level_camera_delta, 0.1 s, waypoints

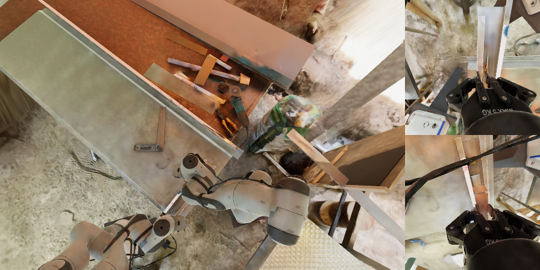R -78 1309 87, -6 98 -20, 62 -12 -78, 33. L -176 1376 -119, 0 100 0, -78 0 62, 17. Camera 1450, 0 96 27, 100 0 0

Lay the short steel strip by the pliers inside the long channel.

R478526454500494504467 L500500500500500500501
